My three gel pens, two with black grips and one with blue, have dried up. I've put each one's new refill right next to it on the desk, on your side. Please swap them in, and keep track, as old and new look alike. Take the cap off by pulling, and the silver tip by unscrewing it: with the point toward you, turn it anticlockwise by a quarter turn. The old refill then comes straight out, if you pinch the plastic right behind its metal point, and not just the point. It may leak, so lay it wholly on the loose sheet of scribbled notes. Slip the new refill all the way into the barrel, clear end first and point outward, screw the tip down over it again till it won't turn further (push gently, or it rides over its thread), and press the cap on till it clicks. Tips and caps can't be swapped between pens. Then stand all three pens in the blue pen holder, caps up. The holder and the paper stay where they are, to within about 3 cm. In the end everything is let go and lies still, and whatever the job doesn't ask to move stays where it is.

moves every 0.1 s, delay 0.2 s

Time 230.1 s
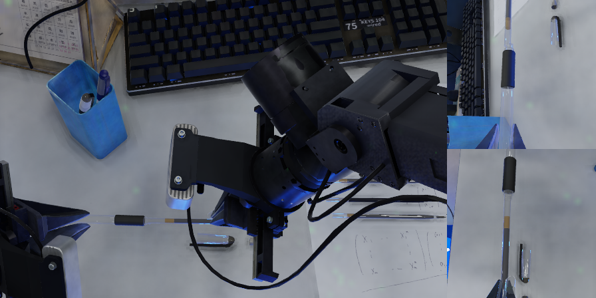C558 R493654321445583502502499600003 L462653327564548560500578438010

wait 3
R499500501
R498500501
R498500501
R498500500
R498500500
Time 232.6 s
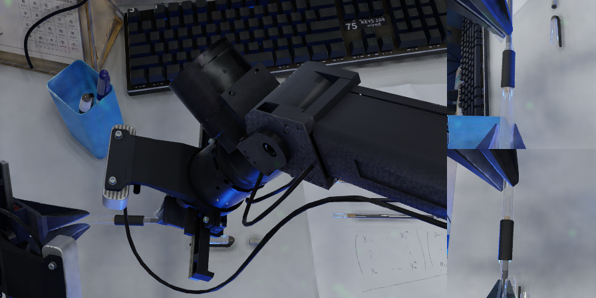C558 R479655321445583503502498600005 L462653327564548560500578437010

hold
hold
hold
hold
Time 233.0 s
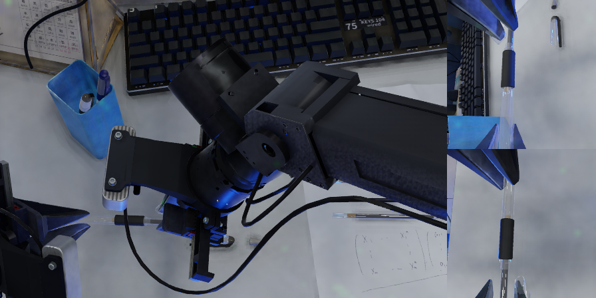C558 R479655321446584503502498600016 L462653327564548560500578437010

R511501500500500507500
R523502500500501513500
R528499500501500518500
R527495503502500520500
R516494502503499516500
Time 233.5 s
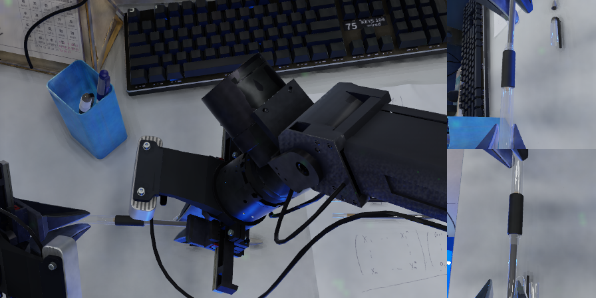C558 R485657320439580502504500600017 L462653327565548559500578438010

R506494500502498510500
R500494500502498506500
R500495500501499503500
R500496500501499502483
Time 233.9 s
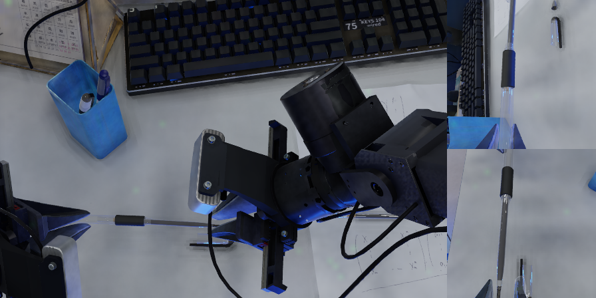C558 R492657321428570504505500600017 L462653327565548559500578438010

R499496500501499502483
R499497500501499502494
R500497500
R500497500
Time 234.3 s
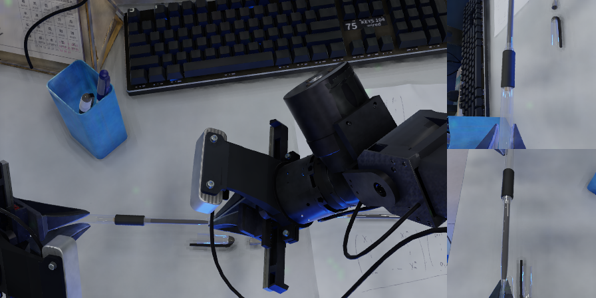C558 R492657321427569504505499600001 L462653327565548560500578438010

R499497499
R484497499
R469497500
R468497500
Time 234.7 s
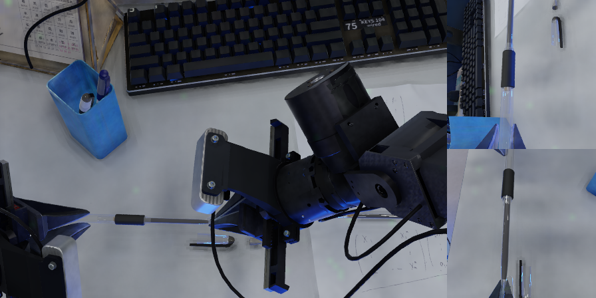C558 R492656321427568504504498600001 L462653327565548560500578438010

R473499501
R475500502
R481500502
R490501501
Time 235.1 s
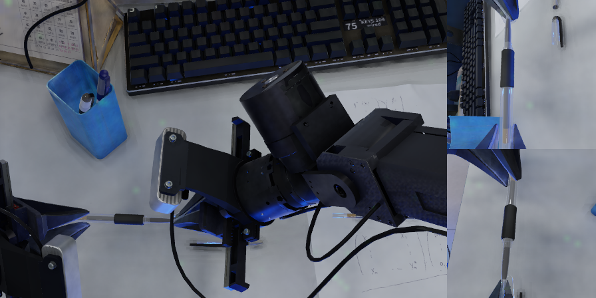C558 R481655321426568504503498600001 L462653327565548560500578438010

R496501501500501500518
R497501501500501500518
R497501501500501500513
R499502501
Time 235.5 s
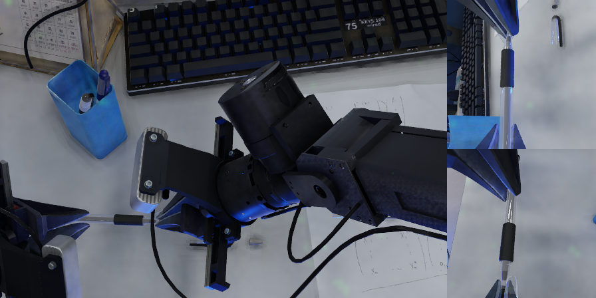C558 R478655321426567504503498600010 L462653327564548560500578438010

R499502501
R499503501
R500503501
R515504501
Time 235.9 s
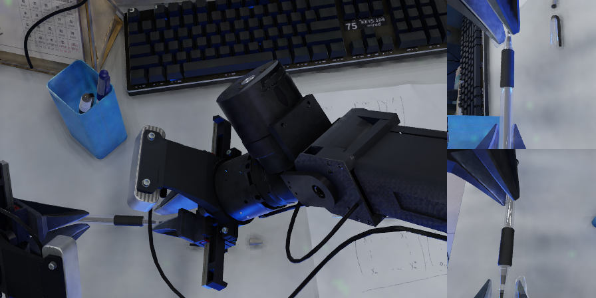C558 R478655321426567504503498600018 L462654327564548560500578437010

R530504502
R537503501
R533509505501499502500
R529520505500498503500
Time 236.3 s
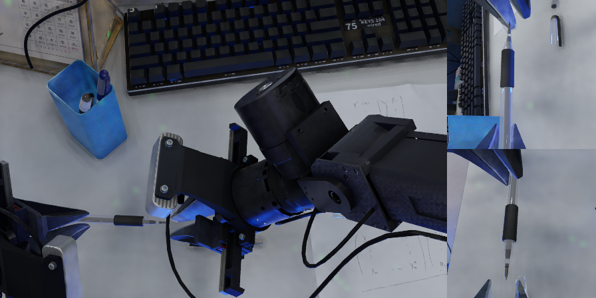C558 R484657321427568504504499600018 L462654327564548560500578437010

R524524504500497504500
R516517503501498503500
R513513502501498503500
R512512502501498503500
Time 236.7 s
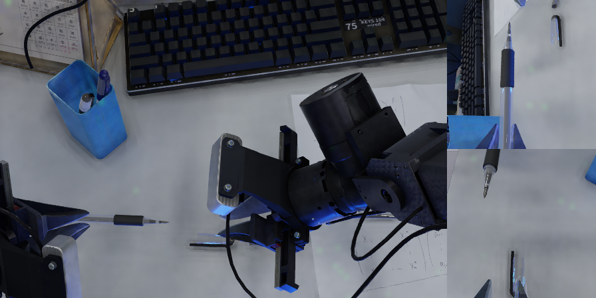C558 R495664324425566504505499600018 L462653327564548560500578438010

R512513501
R511511502
R509508501500498502500
R507508499
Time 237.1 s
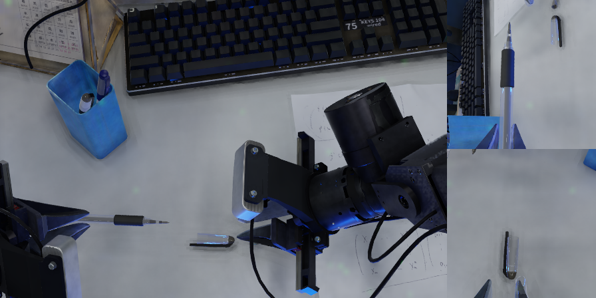C558 R499668325424564504504498600018 L462653327564548560500578438010

R506507498
R506507499
R506507499
R506507499
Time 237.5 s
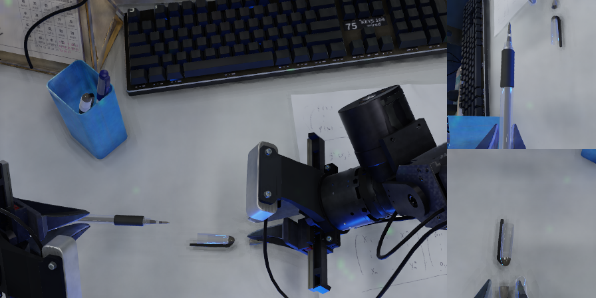C558 R502670326423563504504498600018 L462653327564548560500578438010

R504504498
R503502497
R502502497
R501501497
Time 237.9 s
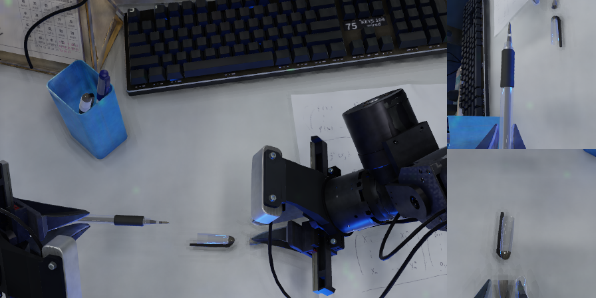C558 R503672326423563503503498600018 L462653327564548560500578438010

R501501498
R501501498
R501501498
R501501498
R501501499
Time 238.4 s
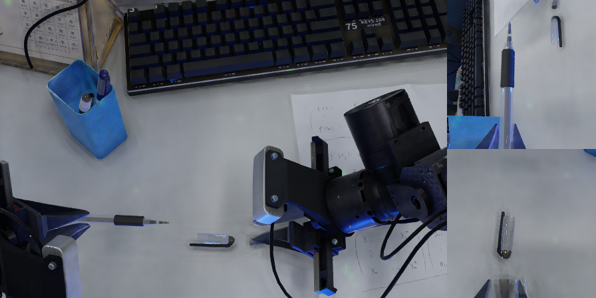C558 R503672326422563503502498600018 L462653327564548560500578438010

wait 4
R498509499500501501500
R496518499
R497515500
R498505503
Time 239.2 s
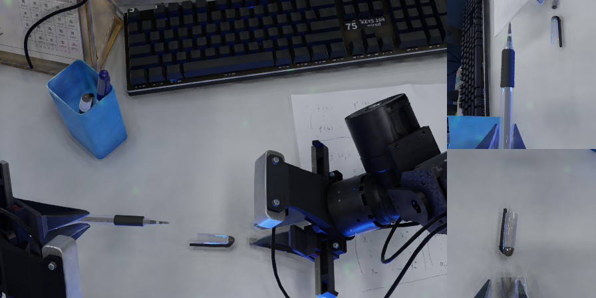C558 R503675325422563502502499600018 L462653327564548560500578438010

R499500503
R500501502
hold
hold
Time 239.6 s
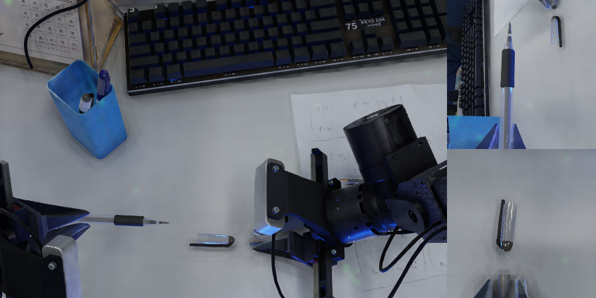C558 R503677325422562503502498600018 L462653327564548560500578438010

R500500502500501500482
R500500502500501500482
R500500501500501500494
R500500501501501499494
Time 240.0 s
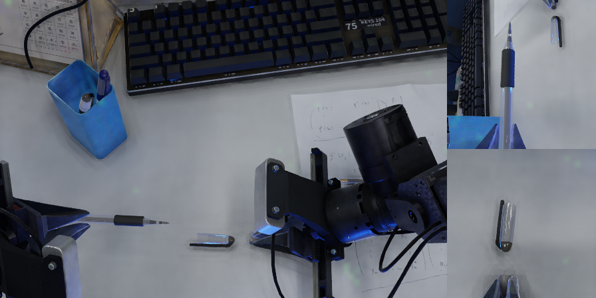C558 R503677325422562503503498600007 L462653327564548560500578438010

R500500501501501499494
R498483500
R496466498
R484455493500500497494
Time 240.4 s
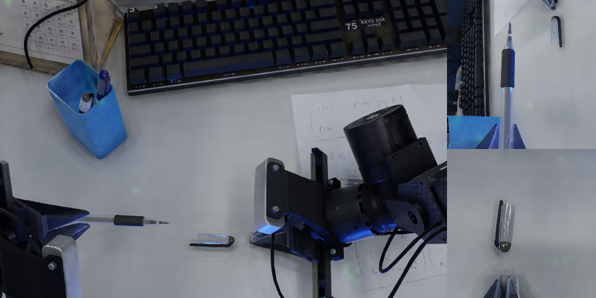C558 R503677325422562504504498600007 L462653327564548560500578438010

R475457489499500494494
R471462485498500492494
R473464487498501492494
R480478492499501495494
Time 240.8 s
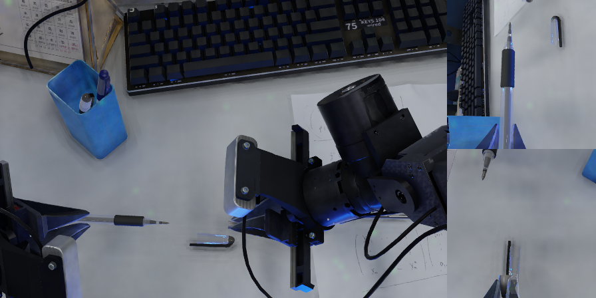C558 R496662323425566504503497600007 L462653327564548560500578438010

R488491496
R493499499
R492499501
R490498500
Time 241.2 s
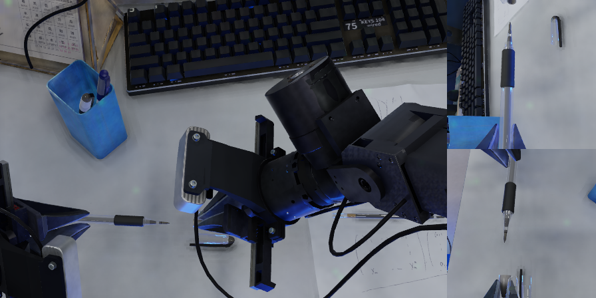C558 R489655321429570504503498600007 L462653327564548560500578438010

R490498500
R492498500
R495497501
R497497501
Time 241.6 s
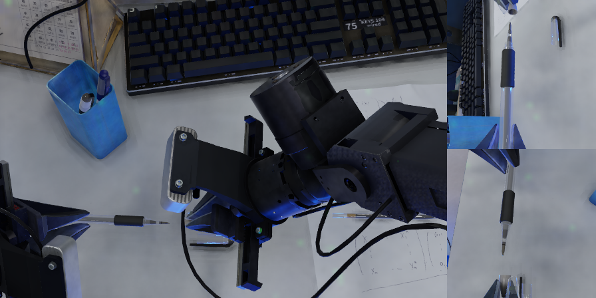C558 R486655321429571504504498600007 L462653327564548560500578438010

R497497501
R498498501
R498498500
R498498500
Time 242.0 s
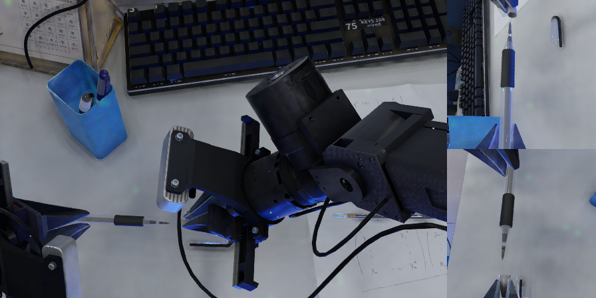C558 R485655321429571504504498600007 L462653327564548560500578438010

R499498500
hold
hold
hold
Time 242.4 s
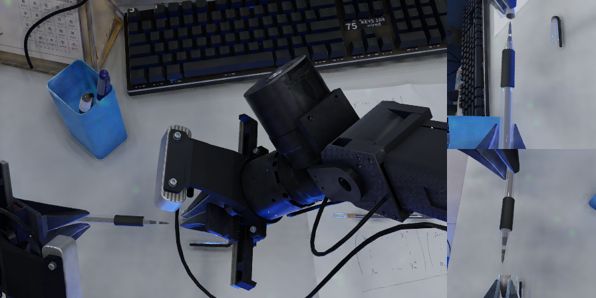C558 R485655321429570504504498600007 L462653327564548560500578438010

R498499499
R497498497
R495498498
R495499499
R496500501
R497501500
R497500501
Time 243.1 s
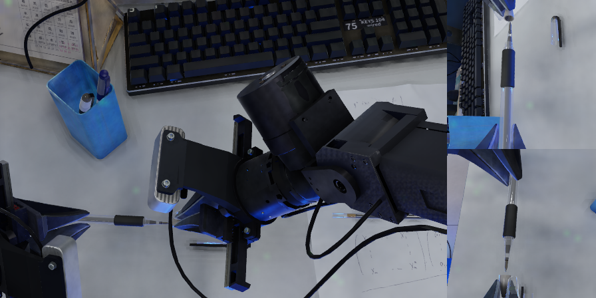C558 R483654320429570504503498600007 L462653327564548560500578438010

R497500500
R497501500
R497501500
R498500501
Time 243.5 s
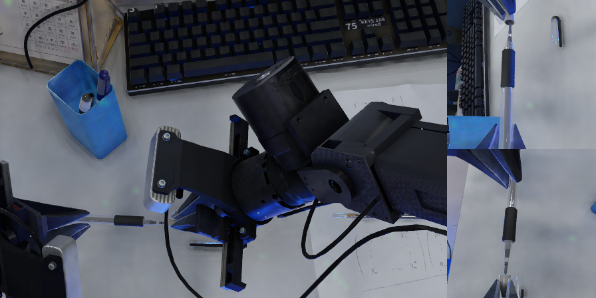C558 R482654320429570504504498600007 L462653327564548560500578438010

hold
hold
hold
hold
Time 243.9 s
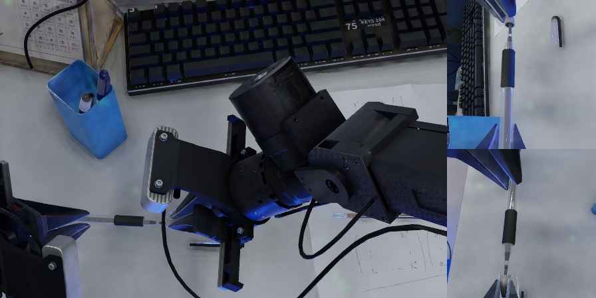C558 R482654320429570504504498600007 L462653327564548560500578438010

R499500500
R498500500
R497500500
R498500500
R498500500
R498500500
R497500500
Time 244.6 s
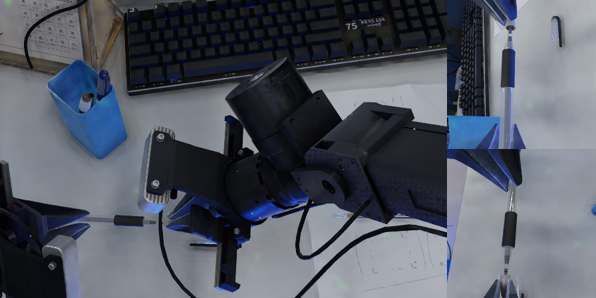C558 R481654320429570504504498600007 L462653327564548560500578438010

R498500501
R498499501
R498499500
R496500500
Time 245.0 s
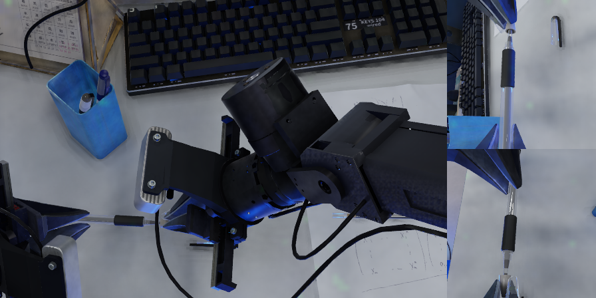C558 R480654321429570504504498600007 L462653327564548560500578438010

R494501500
R494500500
R494500500
R496500500
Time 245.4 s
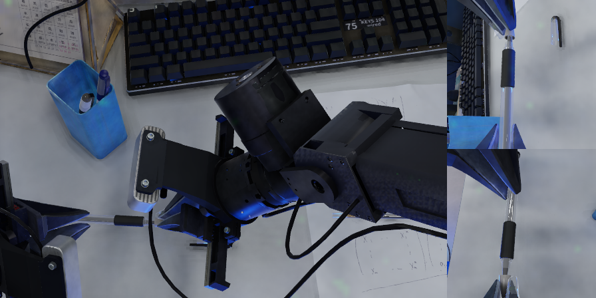C558 R479654321429570504504498600007 L462653327564548560500578438010

hold
hold
hold
R498500500507500500494 L500500500492500500491
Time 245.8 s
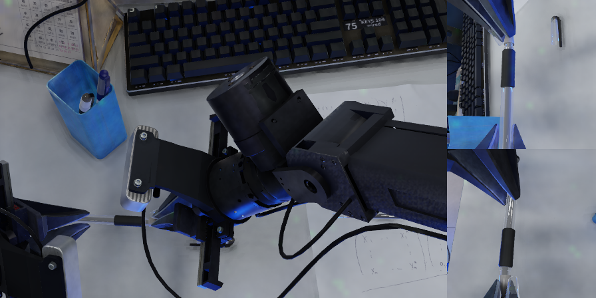C558 R478654321429570504504498600007 L462653327564548560500578438010

R496500500515500499494 L500501500485500501491
R497499500521499499494 L501500499481500501491
R498498499522498499494 L502499498480501500491
R498497499522498499494 L502499498480501500491
R498497499522498499494 L502499498479501500491
